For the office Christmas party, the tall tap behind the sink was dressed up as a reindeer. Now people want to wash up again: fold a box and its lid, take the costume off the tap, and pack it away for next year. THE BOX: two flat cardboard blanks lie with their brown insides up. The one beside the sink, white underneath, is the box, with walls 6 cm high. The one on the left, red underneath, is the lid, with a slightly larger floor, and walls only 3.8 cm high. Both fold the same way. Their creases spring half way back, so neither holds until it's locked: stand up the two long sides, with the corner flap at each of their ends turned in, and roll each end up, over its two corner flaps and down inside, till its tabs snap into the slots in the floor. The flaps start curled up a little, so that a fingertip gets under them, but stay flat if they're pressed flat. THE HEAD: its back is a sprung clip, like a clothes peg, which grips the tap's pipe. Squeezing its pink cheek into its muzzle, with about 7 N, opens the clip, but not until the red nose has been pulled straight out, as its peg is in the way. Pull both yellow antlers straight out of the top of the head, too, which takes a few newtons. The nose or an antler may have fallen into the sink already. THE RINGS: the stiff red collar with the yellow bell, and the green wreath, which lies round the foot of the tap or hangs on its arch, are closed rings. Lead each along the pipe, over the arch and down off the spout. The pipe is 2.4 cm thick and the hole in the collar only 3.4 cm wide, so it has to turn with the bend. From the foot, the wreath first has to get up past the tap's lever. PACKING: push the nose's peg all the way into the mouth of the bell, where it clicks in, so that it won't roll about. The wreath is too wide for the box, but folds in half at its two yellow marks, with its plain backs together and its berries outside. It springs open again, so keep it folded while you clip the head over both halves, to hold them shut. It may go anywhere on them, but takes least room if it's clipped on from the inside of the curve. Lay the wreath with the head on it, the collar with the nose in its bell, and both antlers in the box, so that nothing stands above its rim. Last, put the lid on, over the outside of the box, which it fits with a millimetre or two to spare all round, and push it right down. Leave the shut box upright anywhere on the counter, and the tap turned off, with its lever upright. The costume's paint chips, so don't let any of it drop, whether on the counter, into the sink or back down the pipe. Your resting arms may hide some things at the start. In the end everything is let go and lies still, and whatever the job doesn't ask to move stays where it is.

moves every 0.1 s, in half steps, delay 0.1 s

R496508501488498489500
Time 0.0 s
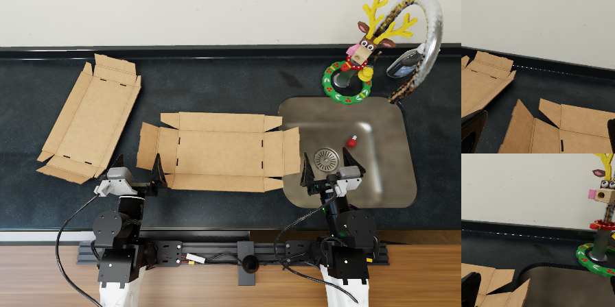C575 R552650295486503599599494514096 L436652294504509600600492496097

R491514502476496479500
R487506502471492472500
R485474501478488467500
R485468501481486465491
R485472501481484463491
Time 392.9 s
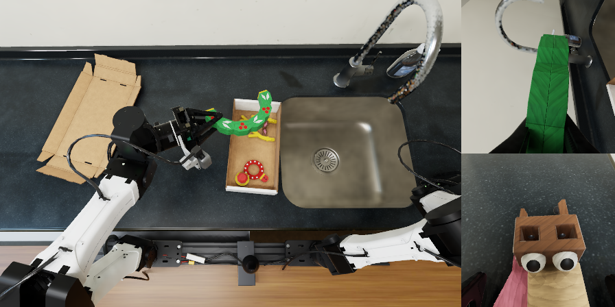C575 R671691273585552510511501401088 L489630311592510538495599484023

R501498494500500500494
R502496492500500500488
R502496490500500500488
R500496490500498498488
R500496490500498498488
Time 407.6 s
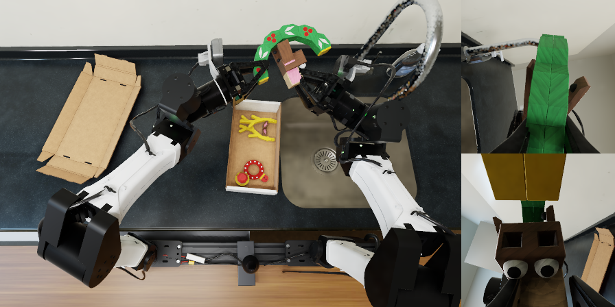C575 R527613327417485555504595531036 L514611331589488544500404474023

R501508504
R501508504
R502504502
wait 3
R496496509
R492492519
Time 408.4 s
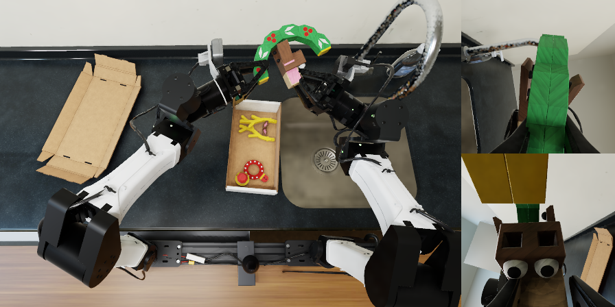C575 R527614328417486555504595530036 L514611331589488544500404474023

R489492524
R489494522
R492494519
R494494517
R492494517
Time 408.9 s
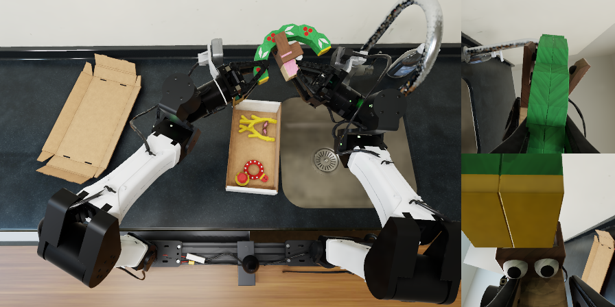C575 R526613332417486554504595530036 L514611331589487544500404473023

R493496513
R493496513
R493494513
R494496511
R497498505
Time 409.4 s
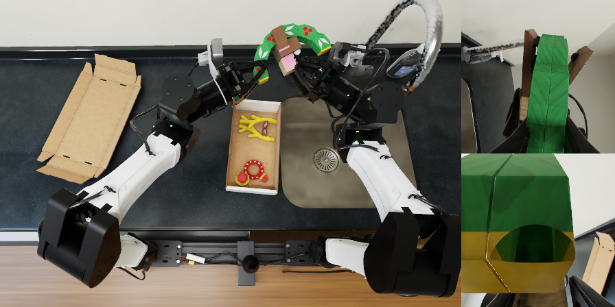C575 R525612335417486554504595530036 L514611331589487544500404473023

R497498504
R497498504
R497498504
R497498504
R499498504
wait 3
R500494500
R500492500
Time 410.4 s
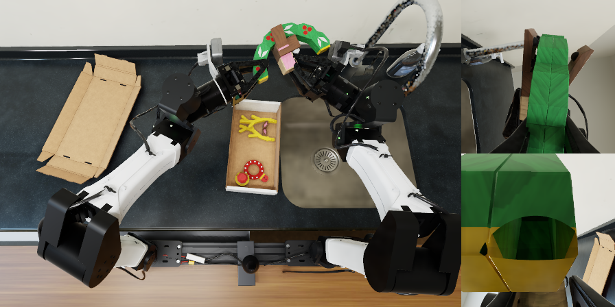C575 R524612335417486554504595530036 L513611331588487545500404473023

R500490498500502500514
R501486496500502500508
R501486494502502500524 L501500496
R504482493502502500518 L501498496
R502482490502502500531
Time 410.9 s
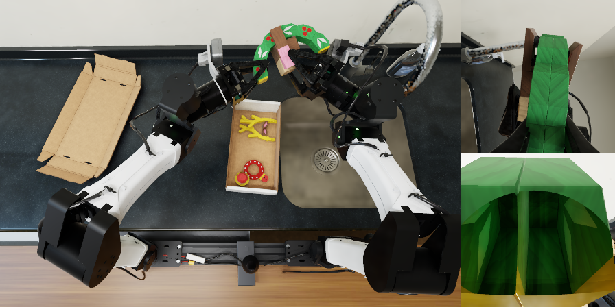C575 R524611336417487555504596529060 L514612331589488544500403474023

R501480486502500500522 L497498504
R520486471504500501511 L496498507502494500490
R535488458 L494496509502494500490
R535496458 L494496509502492500490
R537516457492496500500 L494494509502492498490
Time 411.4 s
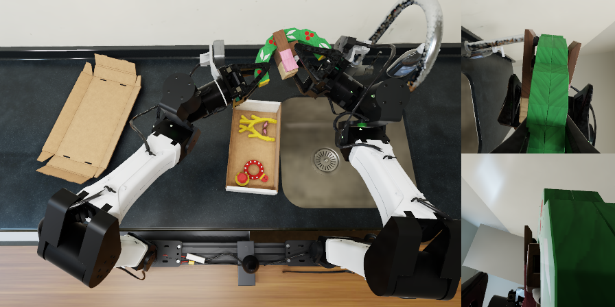C575 R527607334419483556505594535086 L514612330590489542500403475023

R531528459488494500500 L494492509502492498490
R529526457490494500500 L494492509502492498490
R525522458492492500500 L494494509502492498490
R520522461489492502500 L494492509502492498490
R513524468487494502500 L494492509502492498490
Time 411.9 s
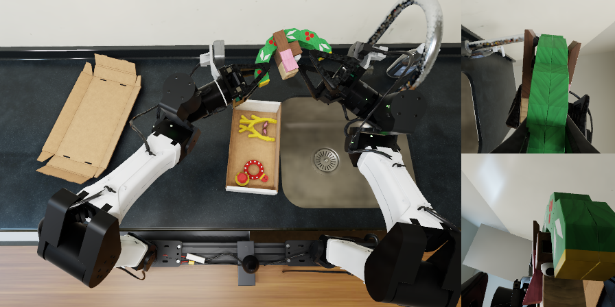C575 R532608331419484556505594535086 L514612330590489542500403475023

R506518469489494502500 L494492509502492498490
R503508468494494501500 L494492509502492498490
R505516475492496500500 L494494509502492498490
R506524481489496502500 L494494507502494498490
R506526483489496502500 L494494507502494498490
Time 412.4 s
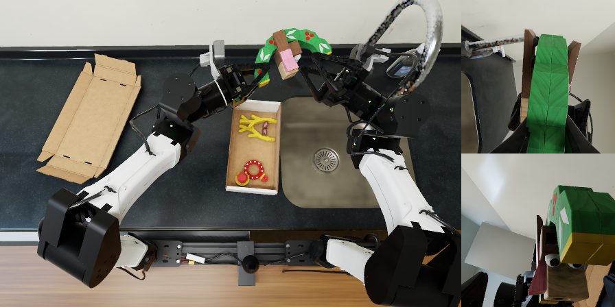C575 R533607330418484555505594534086 L514612330590489542500403475023

R506526483489496502500 L494494507502494498490
R506528483489496502500 L494494507502494498490
R506528483489496502500 L494494507502494498490
R508530483487496502500 L494494507502494498490
R507530485487496502500 L495494505
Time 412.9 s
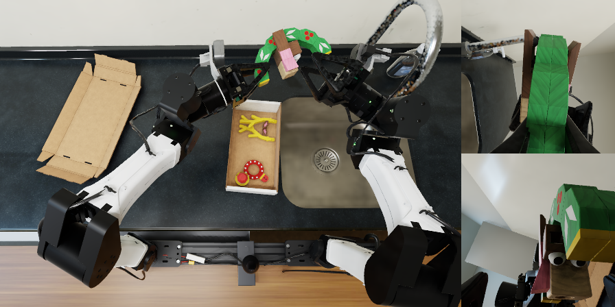C575 R533607329418483555505593535086 L514612330590489543500403475023

R507530485487496502500 L497494504
R505530485487496502500 L498496502
R505530485487496502500 L498496502
R507530485487498502500 L498496500
R507530485487498502500
R505530485487496502500 L498496500
R505530485487496502500 L498496500
R507530485487498502500 L498496500
R507530485487498502500
R507530485487498502500
R507528485487498502500
R507528485487498502500
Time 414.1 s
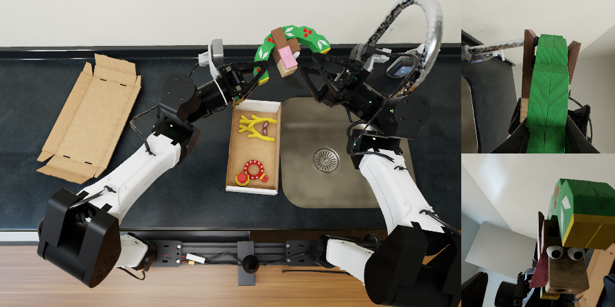C575 R533608329418484555505594534086 L514612331589488544500403474023

R503518486492496500500
R503514486494496501500
R503514486494496501500
R502514488494498501500
R502514488494498501500
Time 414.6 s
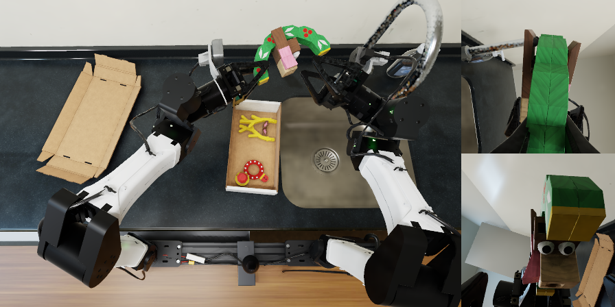C575 R533609329418485555504594533086 L514612331589488544500403474023

R524518474494498501500
R545522458494498501500
R543520460492496500500 L491514506512494511490
R521518466489494502500 L481528512522490523490
R503514474489492502500 L474542515530486533490
R500512480492494500500 L468552516533484537490
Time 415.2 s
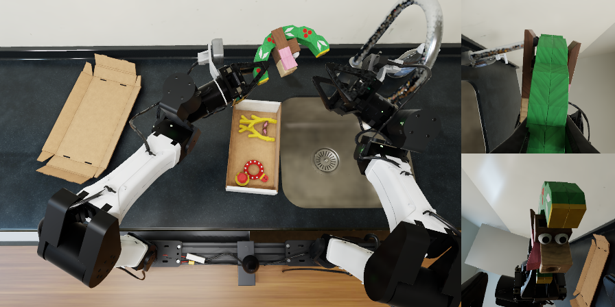C575 R540610326418485556505594533086 L513614331589491546508406467023

R497510493504500493500 L462552515535484540490
R496510507515508485500 L461550512536486542490
R492508517525512477494 L461548510538488543490
R493500523537516471494 L461546510538488543490
R489490524544516464494 L462548508538490545490
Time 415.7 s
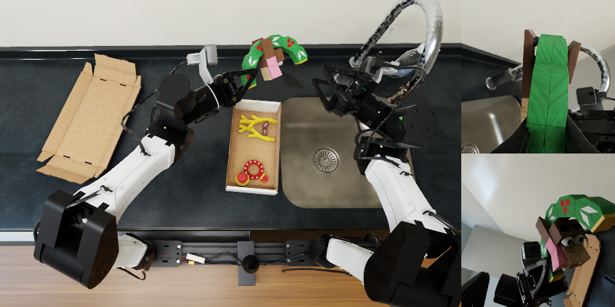C575 R540615328420489559512594533081 L507624334585503553534420450023

R488486526547518461500 L460550506535492546490
R488490526547518459495 L458550504535494546490
R488490526548516457500 L459550502535496546490
R489490524546514454495 L459550500535498548490
R489494524544514454500 L459552500533500548490
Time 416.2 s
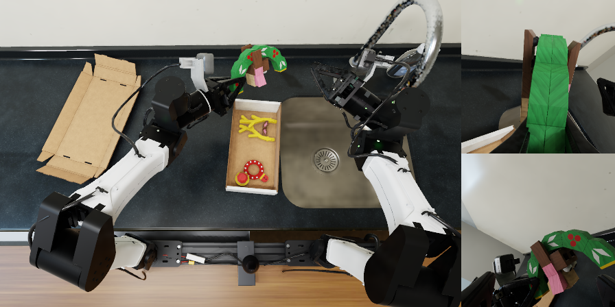C575 R538617334423495564533582546075 L500633336581514557554442439023

R487498522545512452495 L468522496528500534490
R485502521543512450500 L480494490521500519490
R486504520541510449495 L489498492511502508490
R486506520540508447500 L495516497499502506490
R487504516538504446495 L496530499493502505490
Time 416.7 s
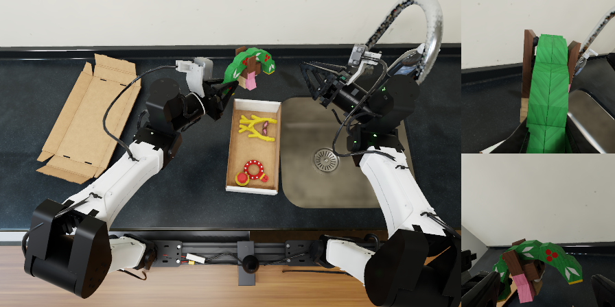C575 R536622338427505568557560556067 L496635336578518561562462432023

R487506516538502446500 L496530499493500503490
R485506511538500445495 L496526499493500503490
R485512511536498446500 L496528499491500502490
R486514509534496446495 L496528499491502502490
R486514507532494445500 L496526499491502502490
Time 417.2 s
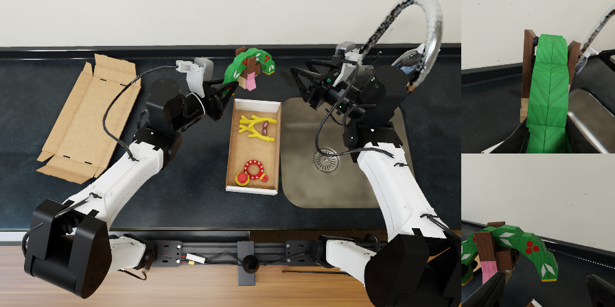C575 R533627340431517570572530563060 L496635336577518561562463431023

R487516505530492445495 L496526499491500502490
R485516505530490445500 L496526499492500500490
R482518507529488447495 L496526499492500500490
R480520508527486448500 L498526500492500500490
R479520514521488457495 L498526500492500500490
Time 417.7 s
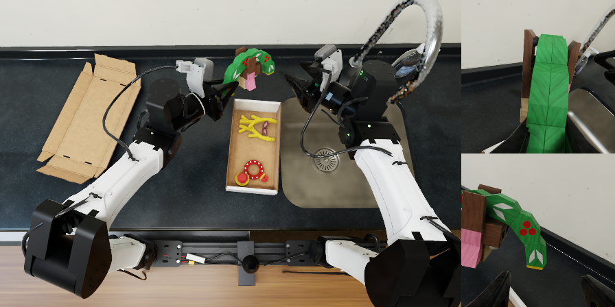C575 R531632340435531570573497568052 L496635336577518561563463431023

R478520518517490469500 L498526500492500500490
R480516518513492478500 L498526500492502500490
R483514515507494485500 L498526500492502500490
R483510513504494489500 L498524500492500500490
R483508513504494491500 L498524500492500500490
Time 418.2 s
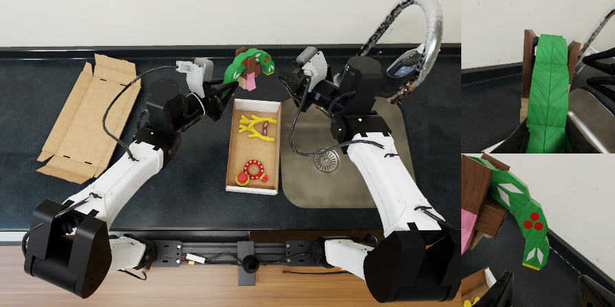C575 R528636343438537569567478571049 L496635336577518561563463431023

R481510512504494491500 L498524500492500500490
R482512510504496491500 L496524499492500500490
R484508507501496494500 L496524499492500500490
R491502504 L498522502494500501490
R493500505 L498518502494500501490
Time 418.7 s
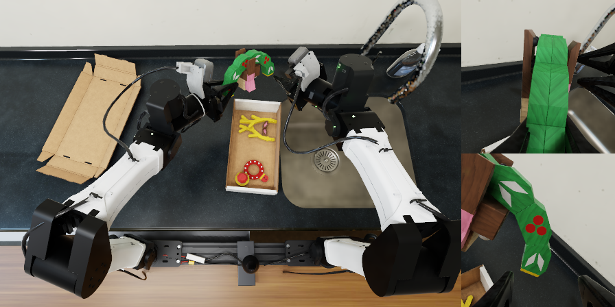C575 R526638345439539569564473572049 L496636336577519560563463432023

R491500502 L498518502494500501490
R491500502 L498518502
R491500502 L498518502
R491500502 L498518502494500501490
R492500500 L498518502
R492502500 L500514500
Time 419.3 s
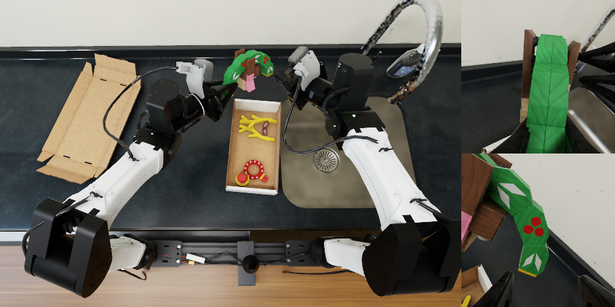C575 R526638345440539569564473571049 L496637336577519561563462432023

R492502500 L500510500
R492502500 L500510498
R492500500 L500510498
R492500498 L500510498
R492500498 L500510500
R492500498 L500510498
R492500498 L500508498
R492500498 L500508500
R492500498 L500506500
R492500498 L500506500
R494500499 L500506498
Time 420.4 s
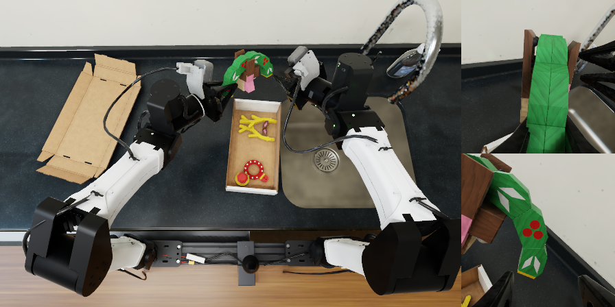C575 R526638345439539569564473572049 L496638336577520561563462432023

R496500499 L500506500
R496498499 L500506500
R496498499 L500506500
R496498499 L500506500
R496500497 L500506500
R496500497 L502504498
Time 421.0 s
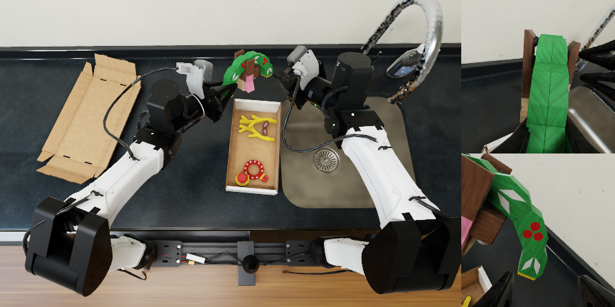C575 R525638345439539569564473572049 L496638336577520561563462433023

hold
hold
hold
R496500497
R481510514498496502500
R468518528496494501500
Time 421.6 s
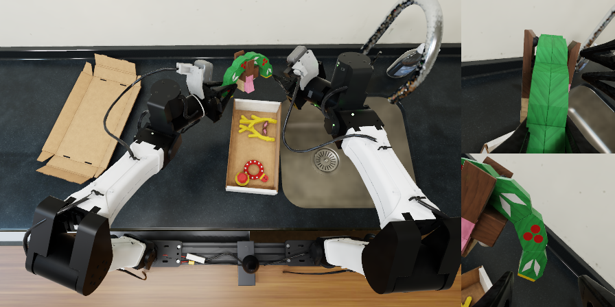C575 R525638345438539568563473573049 L495638336577521560563461433023

R464524536494494501500
R476516530
R483508525
R485504521
R487506522
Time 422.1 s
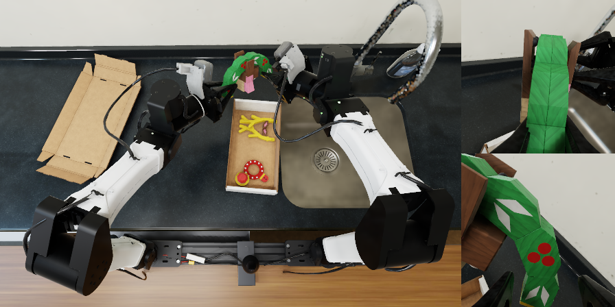C575 R518642350435541564560475576049 L496638336577521560563461433023

R494506519
R496504520498506500500
R498502520500508500500
R496504520500508500500
R494508517498506500500
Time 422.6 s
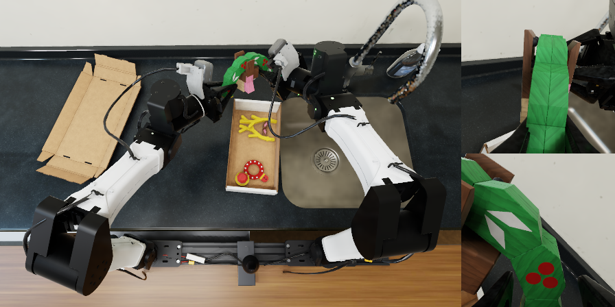C575 R516644353435542564559475576049 L496638336577521560563461433023

R492506517
R495502513
R496500507
R499500506
R499500504
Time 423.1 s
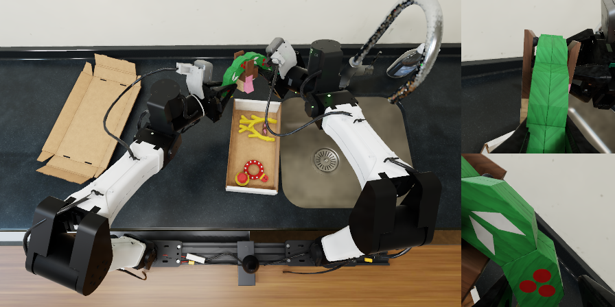C575 R515644355436542564560475576049 L495638336577521561563461433023

R499500504
R499500504
R499500504
R499500504
R499500504
R499498504
hold
R500498502502500500492
R498498502502500500492
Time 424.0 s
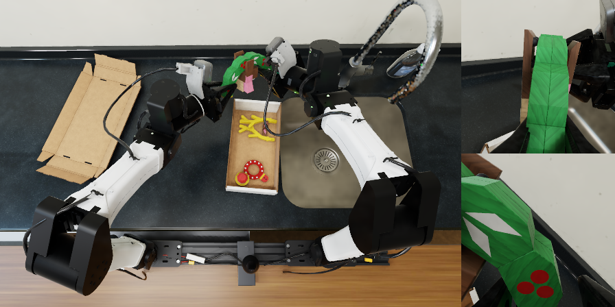C575 R515645355437542565561476575047 L495638336577521560563461433023

R500500500500500500484
R504500501500502500484
R506500501500502500484
R504500499500500500484
R504500499500500500492
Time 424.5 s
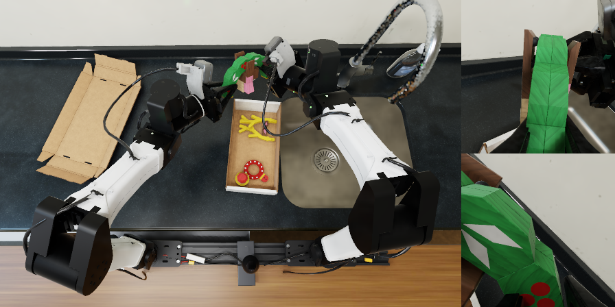C575 R514644355437542565561475575028 L496638336577521560563461433023

R504500499500500500492
R504502499500500500492
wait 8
L498500502500500500509
hold
hold
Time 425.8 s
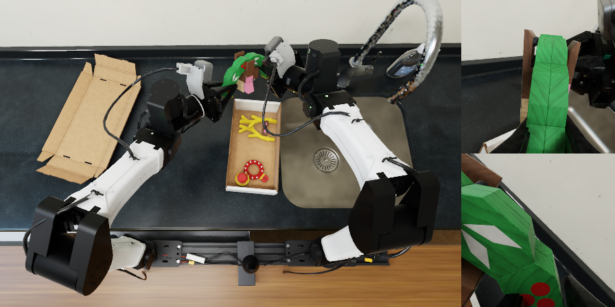C575 R514644355437542565561475575028 L496638336577521560563461433023

hold
hold
L502500500500500500519
L502500500500500500519
L500500500500500500511
hold
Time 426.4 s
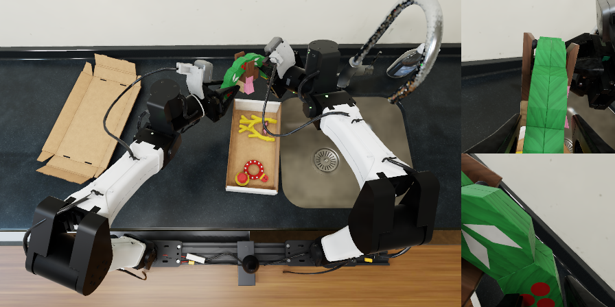C575 R514645355437542565561475575028 L496638336577521560563461432041

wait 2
L479496483
L460492467
L460494467
L461496459
L466506458496504501500
L464510458495504503500
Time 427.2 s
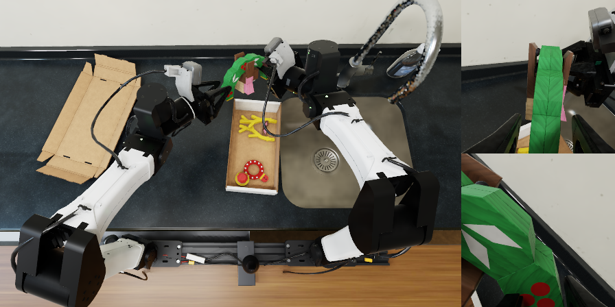C575 R514645355437542565561475575028 L489635333576519562564462433042

L473506464498506502500
L484498470500506500500
L492492472502506500500
L496504479498504500500
L497518485496504501500
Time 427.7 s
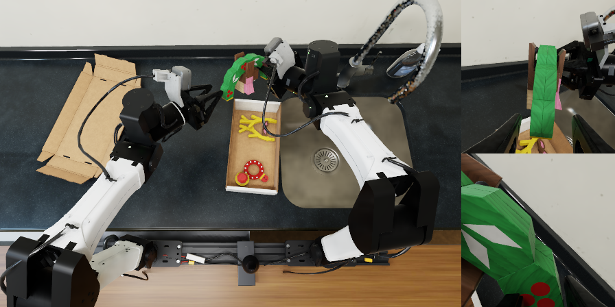C575 R514645355437542565561475575028 L485632329577517562563463432042

L498532489491504502500
L498536491489502502500
L497536493489502502500
L497536493489502502500
L497536493489502502500
L497536493489502502500
L497536493489502502500
L499528494491502502500
L499518496
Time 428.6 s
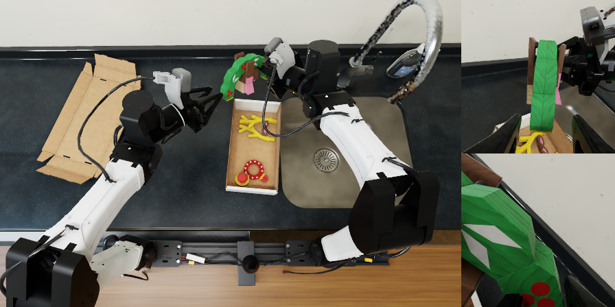C575 R514645355437542565561475575028 L485635328577520561563461433042

L500508498
L500506498
L500506498
L500504498
L500504498
L500504498
L500504498
L500504498
L500504498
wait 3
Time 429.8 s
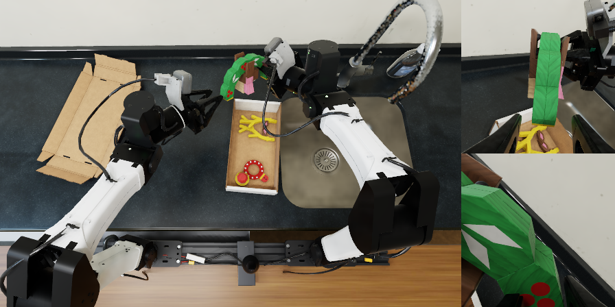C575 R514645355437542565561475575028 L485635327577521560563461433042

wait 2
R489510494496492489490 L471508502498490508500
R478520487492484478490 L440514504497482516500
R481512492497484477490 L438506506501480515500
R471496500506478473490 L441494520508474520500
R468508496501476467490 L442504533505470527500
R469524490498472461490 L434518544501464535500
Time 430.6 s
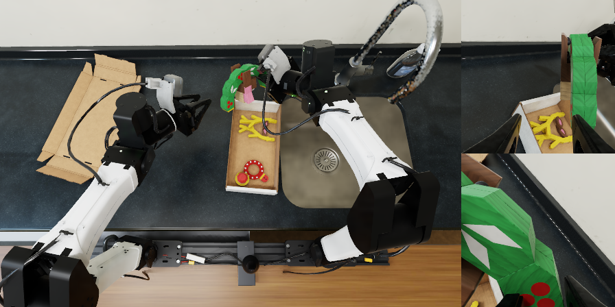C575 R512650350437555555551476583028 L476643328569533564572462442042

R474528488500470459490 L429510557504462540500
R480528486503470458490 L431508559504464542500
R487528485503468456490 L429516557501464543500
R491530484503468456490 L427524546497466544500
R497534485503468456490 L426526540493468544500
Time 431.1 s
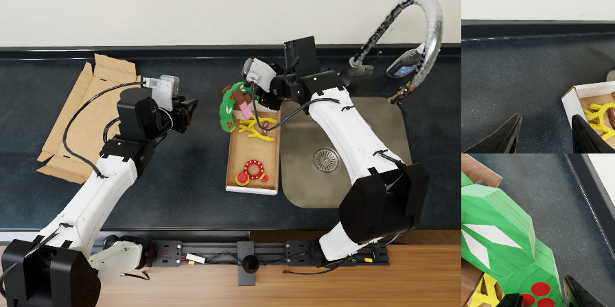C575 R509657342444575537527475593028 L465653333546554571589478460042

R503536486503468456490 L430528533491470543500
R507538485501468455490 L431528529489472543500
R511536484501466455490 L434530521485474544500
R514534482499466455490 L438532516483476543500
R516528481499466457490 L441530508483478541496
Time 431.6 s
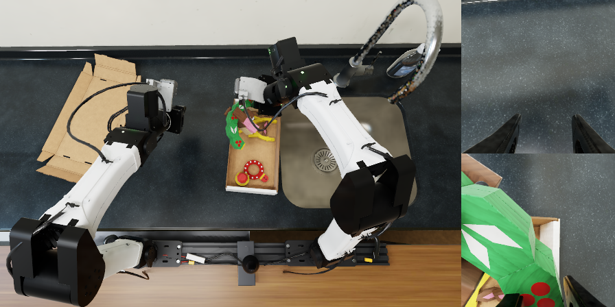C575 R510664335460589522501476597028 L454667333519575564597497475042

R518524481497464456490 L444528505483480541500
R520518482495464456490 L442522502483482543500
R522514482495464456490 L444516503483484543500
R522506480494464458490 L446508503484486546500
R527500479492464458490 L446504503486486546500
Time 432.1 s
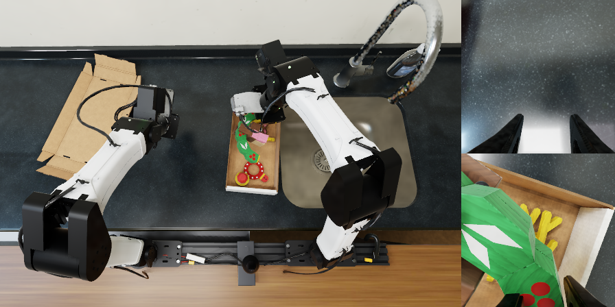C575 R514668327481598508475487596028 L443678328492589545597518482038

R526518483492464458490 L444494505488486549500
R526540485492466460490 L442488504490488551500
R520540492494474470490 L439478508491488551500
R517528495494484478490 L439474510493490554500
R515518495495490485490 L438470514493492556500
